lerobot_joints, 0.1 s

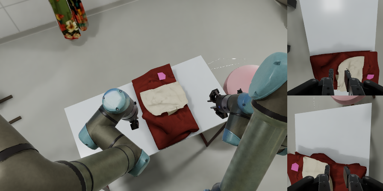R joints 67 -47 135 -197 -73 -130, 524 -298 236, 39 14 -91, -86 -31 -42, 30. L joints 46 -72 133 -167 -88 34, 446 66 354, 21 -16 -96, 96 24 17, 24. Camera 74 52 1335, 42 -3 -91, -6 -100 0
{"right_j1.pos": 66.6, "right_j2.pos": -47.4, "right_j3.pos": 134.8, "right_j4.pos": -196.7, "right_j5.pos": -73.4, "right_j6.pos": -129.8, "right_grip.pos": 34, "left_j1.pos": 46.1, "left_j2.pos": -72.2, "left_j3.pos": 133.2, "left_j4.pos": -166.6, "left_j5.pos": -88.5, "left_j6.pos": 34.0, "left_grip.pos": 27}

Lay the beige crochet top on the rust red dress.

{"right_j1.pos": 66.6, "right_j2.pos": -47.4, "right_j3.pos": 134.8, "right_j4.pos": -196.7, "right_j5.pos": -73.4, "right_j6.pos": -129.8, "right_grip.pos": 34, "left_j1.pos": 51.2, "left_j2.pos": -78.6, "left_j3.pos": 131.8, "left_j4.pos": -155.7, "left_j5.pos": -93.7, "left_j6.pos": 37.9, "left_grip.pos": 27}
